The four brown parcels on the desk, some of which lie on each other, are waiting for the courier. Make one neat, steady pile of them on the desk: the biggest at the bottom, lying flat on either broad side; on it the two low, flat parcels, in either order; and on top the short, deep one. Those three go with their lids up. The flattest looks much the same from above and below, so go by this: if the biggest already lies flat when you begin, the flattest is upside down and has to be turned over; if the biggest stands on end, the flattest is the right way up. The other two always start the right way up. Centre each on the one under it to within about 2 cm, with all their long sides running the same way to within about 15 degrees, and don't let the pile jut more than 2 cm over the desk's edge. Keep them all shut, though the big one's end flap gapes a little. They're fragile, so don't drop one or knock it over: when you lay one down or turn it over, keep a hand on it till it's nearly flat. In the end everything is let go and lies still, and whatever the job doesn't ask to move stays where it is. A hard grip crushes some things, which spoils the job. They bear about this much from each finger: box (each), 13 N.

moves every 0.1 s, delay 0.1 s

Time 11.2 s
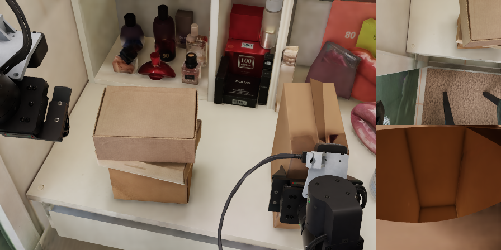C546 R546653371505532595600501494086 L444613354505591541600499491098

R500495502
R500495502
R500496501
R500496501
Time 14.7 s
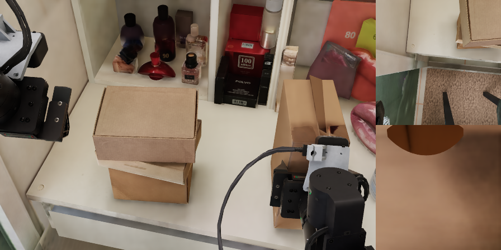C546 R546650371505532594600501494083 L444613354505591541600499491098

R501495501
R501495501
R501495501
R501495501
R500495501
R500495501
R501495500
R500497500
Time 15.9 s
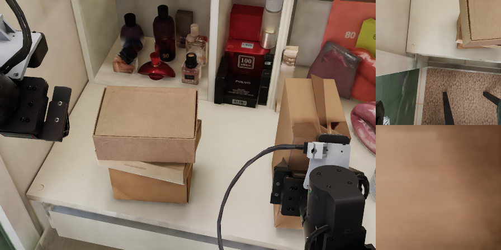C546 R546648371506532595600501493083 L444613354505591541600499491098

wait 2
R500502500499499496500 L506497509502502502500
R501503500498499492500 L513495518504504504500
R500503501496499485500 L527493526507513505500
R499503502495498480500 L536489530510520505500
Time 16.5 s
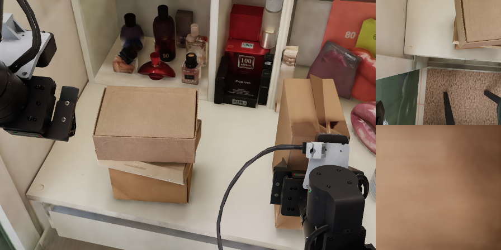C546 R546648371507532595600498494083 L447614356505591541599500486098

R497504503494496474500 L550486532512529504495
R497506504494495470500 L560485533513535504495
R495502506496494467500 L573489536513541503495
R494499508498494465500 L581493537513545502495
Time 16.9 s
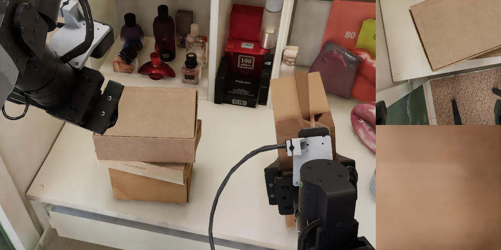C546 R544646372509532594597476499083 L463614364514589544591506458093

R493496510500494462500 L585499539514548503495
R492493512503494461500 L587503540515550504495
R492498511503493460500 L586509539515550504495
R492501510503493460500 L585513539515551504495
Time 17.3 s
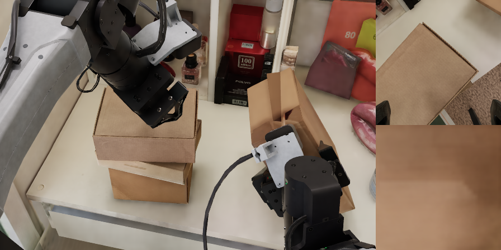C546 R540648375512531594580441509083 L491619377533587537556514419085

R492508508501493459500 L579520536515549503495
R493514506500493459500 L575525533514548503495
R494519503499494460500 L567529528513544502495
R496523501499494461500 L563531525513541502495
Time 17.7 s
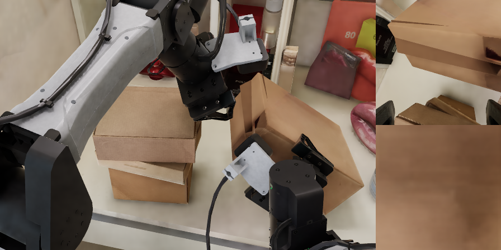C546 R537651377514528595555418516083 L512630388542586528519522404079

R498525499499495464500 L554533521511534500495
R500527499499495466500 L548533519510529500495
R493523499499491471500 L546535514507522497495
R490519500500491475500 L542538508505517496495
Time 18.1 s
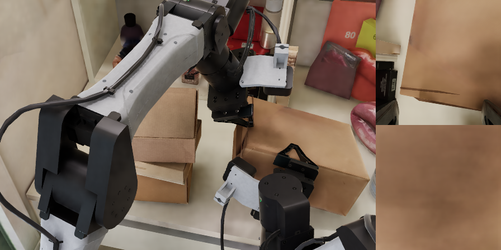C546 R538660378521528594523406523083 L525644396546587521489529405072

R494517498500493481500 L530537504503510497495
R498519496499495485500 L520534505502505497495
R500516495499497490500 L514532503500502498495
R500513495500498495500 L512531500499502499495
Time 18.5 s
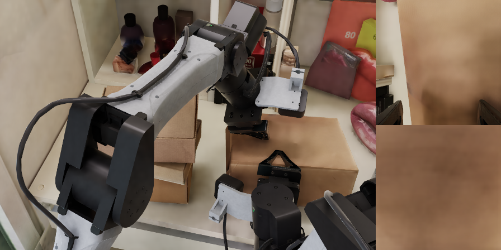C546 R536666379519528594504404527083 L533654398549585519481532407064

R501511494 L509529497498502500495
R501511494 L506531493496502501495
R501511493499498499516 L502535490494501504495
R501511493498498499516 L498538487493500507495
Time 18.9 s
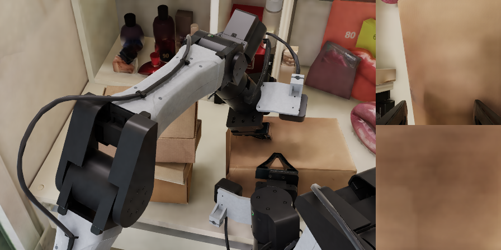C546 R536668379520526594501404527086 L534657399551583521481535408057

R501517490494498498510 L494541485492499509495
R502524488489498497500 L491544484491498511495
R502523486489499498500 L492539485492498510495
R502520484489499499500 L493535487494498510495
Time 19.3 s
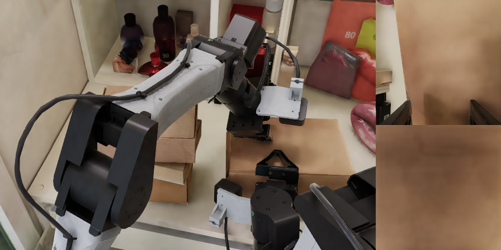C546 R536669379520527594500404528098 L535659398552583520481534408049

R502517481490500500500 L493530488495498509495
R502518477490500500500 L493527489496498509495
R502521473489500499500 L493527487495498508495
R503524471488500498500 L492526486495498508495
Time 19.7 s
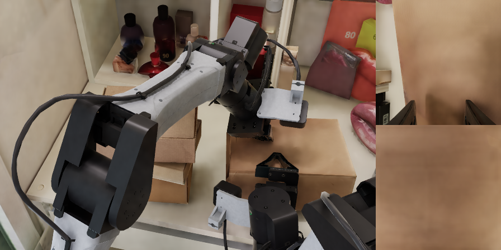C546 R535668376519531593502405531098 L534659398551583521481535408042

R504522470489501498500 L493526486495498508495
R505520469490501498500 L493526486495498508495
R506519469491501498500 L493526485495499507495
R507517469493502498500 L493526484495499507495
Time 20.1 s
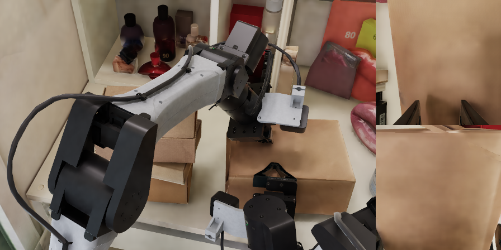C546 R534669371518534592502406535098 L534660396550584522481535408034

R507518471493502497500 L495522484495499506495
R508526470491501496500 L498513486496500503495
R510530471489501495500 L497504480492501504495
R510530473488501494500 L494496476489501505495
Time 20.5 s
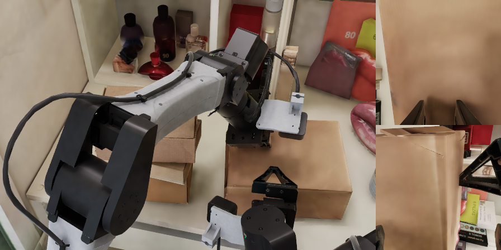C546 R532666366517531593504405531098 L533662395549584522481535408026

R509526478489500495500 L494487476489501505495
R510527481488500494500 L495478479491501504495
R511530482487500494500 L499476486495501502495
R511532483487500493500 L503475493498501500495
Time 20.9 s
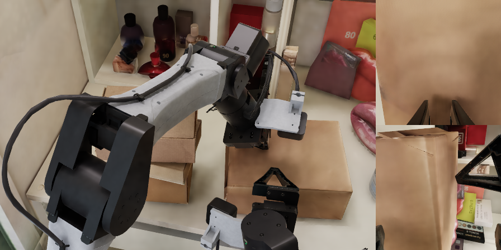C546 R532663365517530594505404529098 L531659391545588516480528406019

R508532486488499494500 L504485499500501499495
R506531489489498495500 L505494503501501498495
R506531489489498495500 L504500502500501499495
R506531489489498495500 L504500501
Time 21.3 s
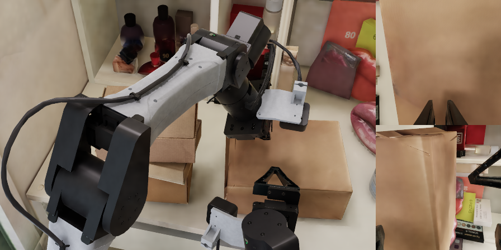C546 R532662365517529594506404529098 L532655391546587517480528406012

R505531489489498495500 L504500501
R505531488489498495500 L504500501
R505530488489498495500 L504500501
R505524490491499495500 L504500501
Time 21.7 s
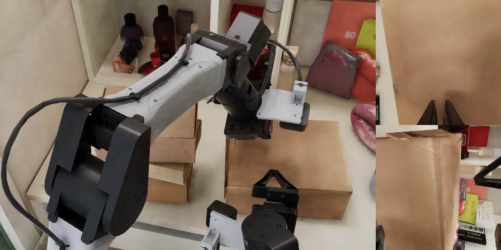C546 R532665364515532593504405532098 L532655391546587517480528406009

R503515494494500497500 L503500501
R502507498497500499500 L503500500
R502503499 L502499499
L501499498
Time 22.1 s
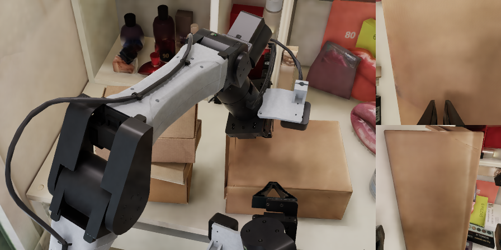C546 R532670361515538591501408538098 L532655392546587517480529406009

L501500497
L501500498
hold
hold
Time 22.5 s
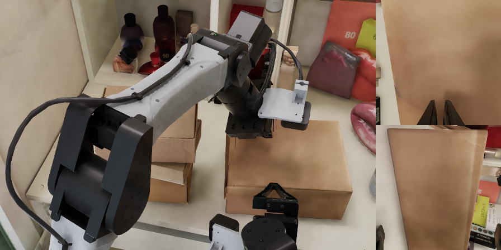C546 R533670361516538591501408539098 L532655392546587516480528406009

R499502498496499498500 L495495493497500502500
R498505496491498497500 L490490488494499504500
R496503494486495497500 L482473487495498504500
R492497495483493499500 L475460488497497503500
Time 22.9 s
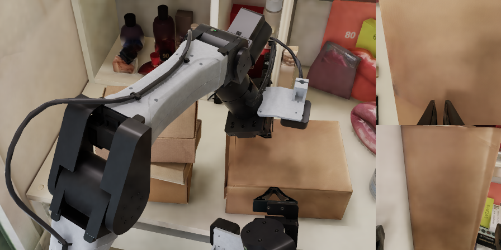C546 R533672360516543589498410544098 L532653390545588514479526406009

R487487497478490502496 L460455487499496504508
R483484495472487504500 L448450486500494504508
R479482496465485506492 L431450484500493504515
R476486495460483507494 L423452482500492504510
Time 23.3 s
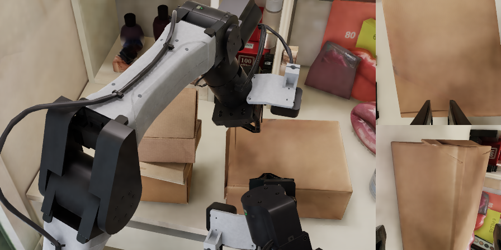C546 R529664362506556582499418557094 L523644387542590512481522404019

R475486495458482508492 L420460479499492503516
R474483494458482509495 L421471476497493502511
R473481493458482510492 L423480478496494501516
R472477494459483511494 L425483481496495500510
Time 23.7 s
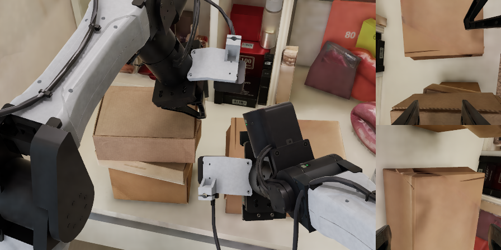C546 R521651369488581557498442581084 L496630384539591516492521403042

R473476495460484512492 L425486487498495500515
R474476496461486513495 L426488490499495500510
R476479497465488512494 L431496495499495500513
R478481498468490511500 L437502500499495500508
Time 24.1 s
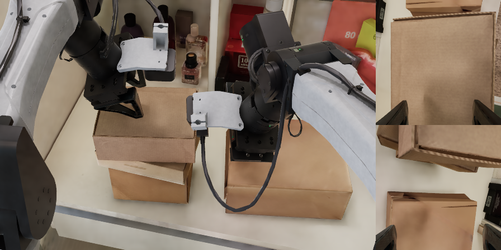C546 R514641378473590533496464593076 L474628385538591518501519402058

R481487498475492509495 L450508507501496500508
R484491499481494507500 L459514514503497500500
R489499495486495505500 L473517514504498500500
R492503495491495503500 L481517512505499500500
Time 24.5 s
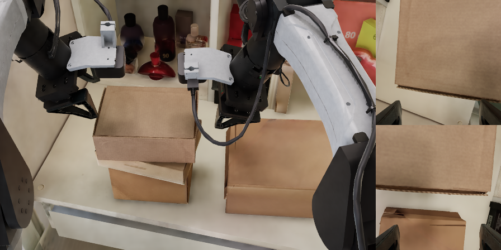C546 R507636386463591518495479598071 L457630388536591522507521402068

R495502494495497501500 L490512501501499501500
R496498498500497500500 L494505494499499502500
R496496498 L496499492
R497497498 L496499492
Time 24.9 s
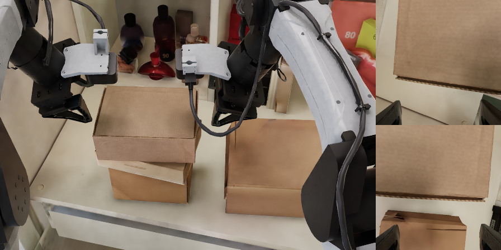C546 R507636386462591515494482598071 L454634390536590523508521403068

R497498497 L495499492
R497498496 L495499493
R497498496 L495499493
R498498496 L496498494
R498498497 L496497495
R499498498 L497495497
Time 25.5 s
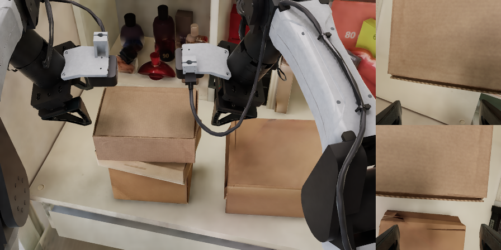C546 R506636387462591515494481598071 L454634389535591522508520402068

R499500498 L498497498
R499502498
R499504498
R499504499
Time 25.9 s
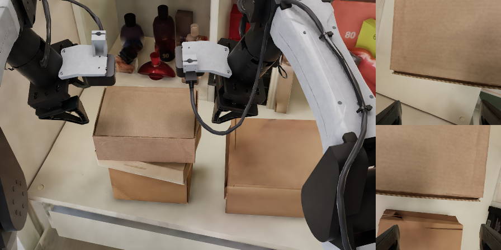C546 R507634387462591516493480598071 L453633388534591523508522403068

R499503499
R499502499
hold
hold
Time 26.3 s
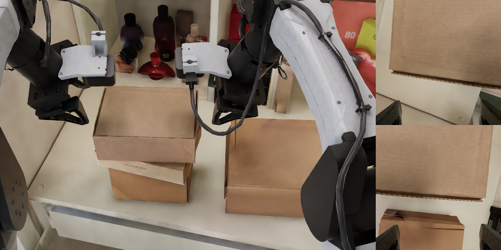C546 R507635386462591515493481598071 L453633388534591523508522403068

R495503505502500503500 L499506506502500500500
R492504511506500504500 L499511511505500500500
R488515509504500506500 L500522510503500499500
R486515506504500508500 L502527509502501497500
R481502500503499512500 L511519506502502491500
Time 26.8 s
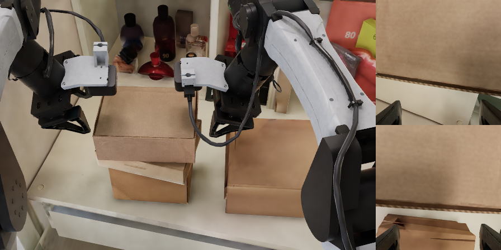C546 R505645386461592510492486599071 L453640388534592521509519402068

R477488498503498515500 L519510504502503486500
R470475498505497516500 L529499502502505484500
R466470496506496515500 L534492501502505485500
R463469494506495514500 L536489500502506485500
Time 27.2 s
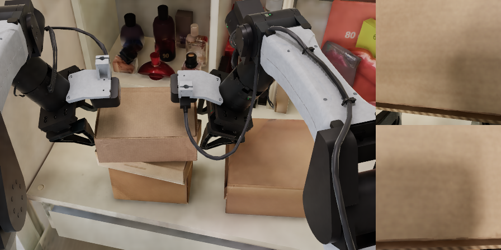C546 R501650386453588507492488599071 L456645387542589518509516402068

R459467492506493515500 L539488498501507484500
R459467490505493515500 L540488497500507483500
R459467489505493515500 L541487496500507483500
R461467481500493514500 L541482489496506483500
R463467474495493512500 L542477483492506482500
R470458475496492512500 L547468484493505483500
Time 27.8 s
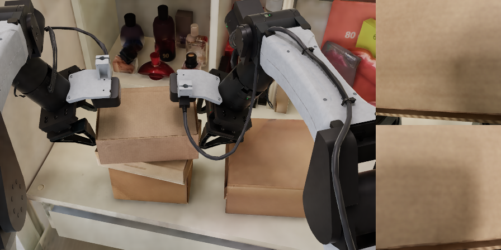C546 R501649385453588506492489599071 L456645386542589517509515402068

R476451481499492513500 L551459488495504485500
R494449481503492513500 L565457495501504488500
R511452477505493513500 L578456499505504491500
R527459475504494513500 L596462505508506490500
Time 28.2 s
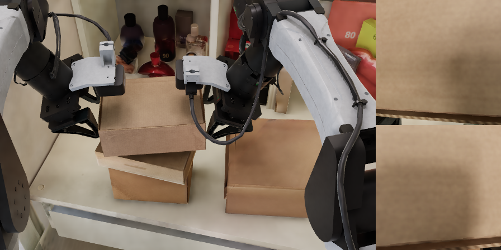C546 R508642383455589505493491599071 L463637385541590515508513401068

R534456474507495515500 L605463512512507488500
R536458480509496515500 L610476515510508486500
R535466482508496516500 L611489516507509486500
R531481488506496516500 L611499518506509486500
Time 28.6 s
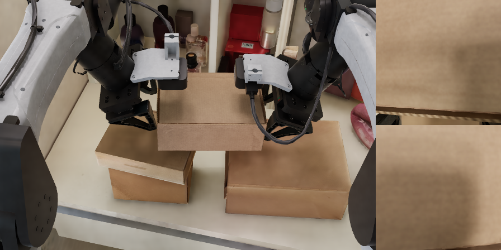C546 R530638381457589511499488599071 L485633384541589517502518402068

R530493493505496516500 L612509519505510486500
R527506505507497515500 L608519519504510486500
R524514519511497514500 L605522520505510486500
R507523520509496514500 L588528516503510486500
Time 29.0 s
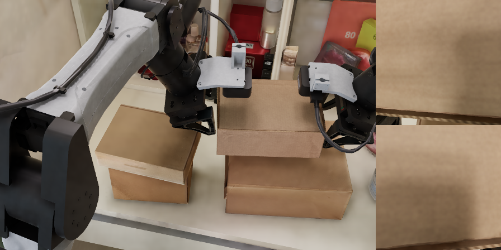C546 R553643380458589515506486599071 L508640388543589514495518402068

R494530518505496514500 L574533509501509487500
R479523511504495514500 L558525501501509487500
R470512507504495514500 L549517497502508486500
R469503503505496513500 L543511495502508487500
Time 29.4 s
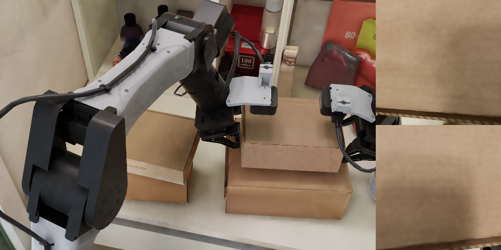C546 R562656383458589516507486599071 L517653391542590512494516401068

R470499501504496513500 L541508494502507488500
R480495500503498509500 L530503497502505492500
R489492499502499505500 L519502499502503495500
R505493497501501497500 L502504496499501503500
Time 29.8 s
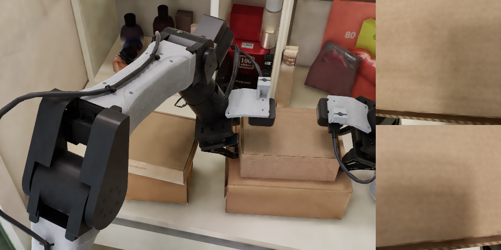C546 R562661383457589516507486599071 L517659390542590511494515401068

R521496496500503490500 L486509493496499510500
R526493497501504487500 L482507495497499513500
R529490498501505483500 L481503499499499514500
R520489496500503488500 L493495506503500506500
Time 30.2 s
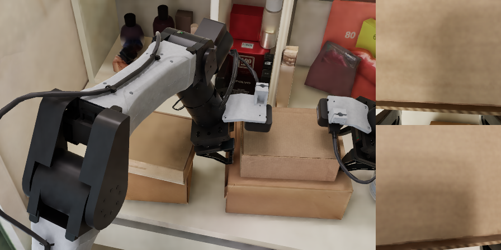C546 R563661383460590516507486599071 L513660388533594508494511401068

R511489493499502492500 L503492510505501499500
R507490493499502495500 L506496509504501497500
R505490493499502496500 L506496508504501497500
R506490493499502496500 L506496507503501498500
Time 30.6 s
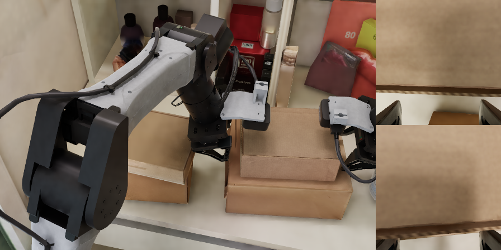C546 R565661383463592516507486599071 L512659389532594510494512401068

R506490493499502496500 L505497506502501498500
R506490493499502496500 L505497506502501498500
R506490493499502496500 L505497506502501498500
R505490495499502497500 L505497506502501498500
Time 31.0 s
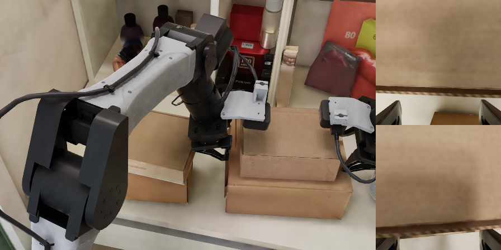C546 R565661382464592515507487599071 L512658389532594510493513401068

R503491497 L505498505
R502493500 L504500503
R502495502 L502503501
R501497502 L501504500
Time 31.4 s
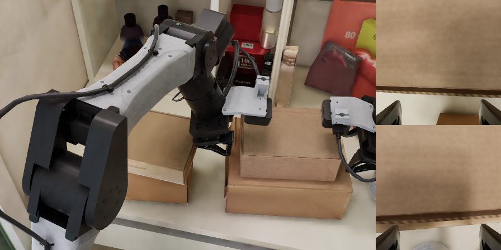C546 R566659380467593514508488599071 L513657391534593512493516401068

R500499502 L501505500
L500504500
L500502500
hold
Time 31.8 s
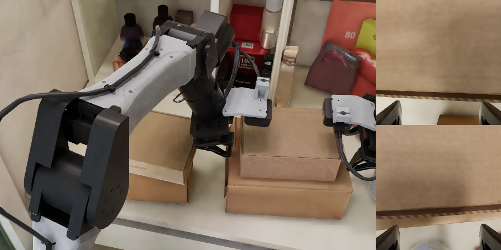C546 R566659380467593514508488599071 L514658391534593511493515401068

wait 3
R497491494498500501500 L496493493498500502500
R494481487496500503500 L491486486495500504500
R489461486497501503500 L485472485495501506500
R485446487498503503500 L480463485496502507500
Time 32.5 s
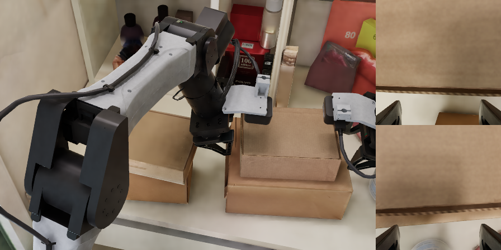C546 R566656380467593514508489599071 L513655390534594511493514401068

R475440492501506500500 L471456488499505506500
R467443494502508499500 L461456489499506505500
R446464503504509498494 L445467488499508503500
R434482513507511498494 L435477487499510500500
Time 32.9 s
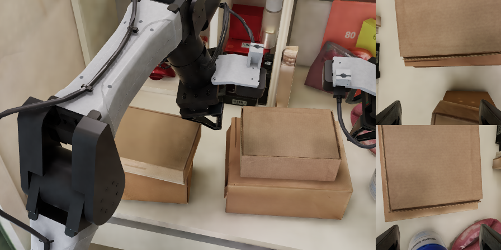C546 R560637380469593522513482597070 L507638391534593515489519403068

R424502514505511499494 L426496487498510500494
R420513515504512500500 L423500489501511499494
R420521514504511501500 L425504493504510499494
R421525513504511502500 L427508498506510498500
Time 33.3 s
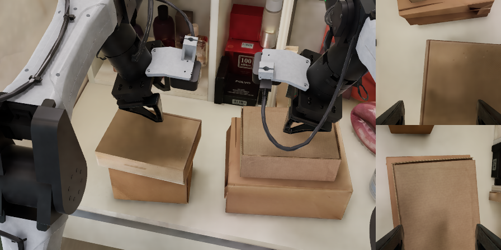C546 R529636380471592525517480596063 L478638393534593511485517403061

R430531511502508501500 L437516504507508499500
R438535512502507501500 L445521510507506499500
R459535512501505500495 L464520506506505499500
R473541509499503499495 L479518501503503499500
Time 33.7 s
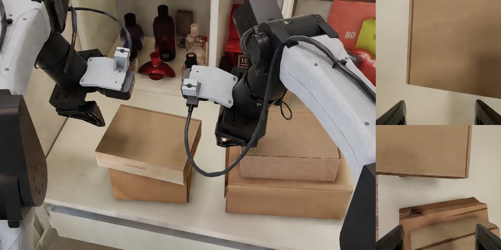C546 R509642380470592526519479596062 L458644396535592516484523404060

R488531505497502499500 L494515492497502500500
R496518499496500499500 L501508486494501501500
R500510501 L503503487495501501500
R499510501 L502503487495500501500
